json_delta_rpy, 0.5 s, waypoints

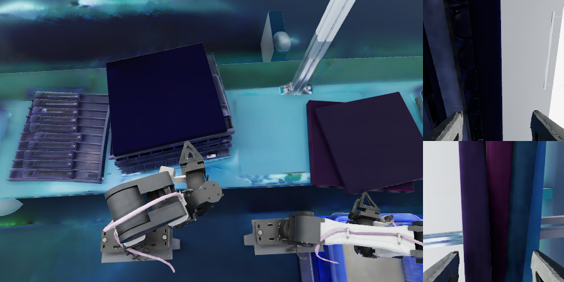R 105 -553 45, 94 -26 -23, -24 -1 -97, 50. L 248 61 269, 98 19 -7, 7 2 100, 48. Camera -31 5 1065, 35 -2 -93, -5 -100 0

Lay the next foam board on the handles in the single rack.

{"right": {"position": {"x": 31.7, "y": 19.6, "z": 6.7}, "rotation": {"roll": 2.4, "pitch": -10.3, "yaw": 8.0}}, "left": {"position": {"x": -0.1, "y": 0.3, "z": -0.2}, "rotation": {"roll": 0.1, "pitch": 0.0, "yaw": 0.0}}}
